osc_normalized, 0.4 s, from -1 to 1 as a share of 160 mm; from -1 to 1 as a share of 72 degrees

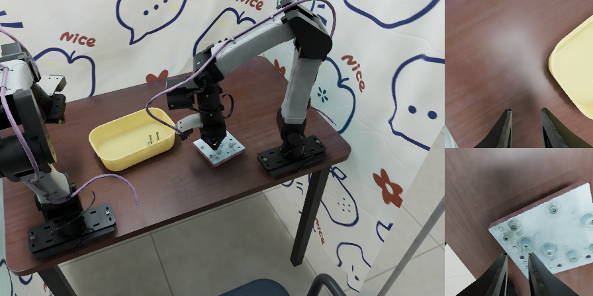R 76 -99 84, -3 -7 -100, 96 -27 -1, 17. L 252 276 164, 37 -20 -91, -47 -88 0, 24. Camera -623 190 828, 64 -29 -71, -41 -91 0

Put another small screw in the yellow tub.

[0.004, 0.008, -0.046, 0.001, -0.003, -0.002, 0.64, 0.000, 0.000, 0.000, 0.000, 0.000, 0.000, 0.46]
